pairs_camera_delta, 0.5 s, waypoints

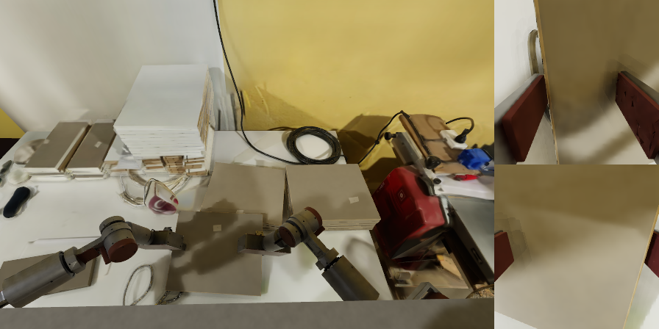R 18 314 856, -31 45 84, 95 19 25, 84. L -261 307 876, 34 47 82, 94 -12 -32, 47. Base. Head 0 50. Camera 935, -1 -65 -76

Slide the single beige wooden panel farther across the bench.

R: position x=-5 y=-2 z=-3 | L: position x=+9 y=+0 z=-3 rotation rx=+0.2 ry=+0.2 rz=-0.2 grip=+37 | base forward=+0 left=+0 turn_left=-0.1 | head pan=+0.0 tilt=-0.4
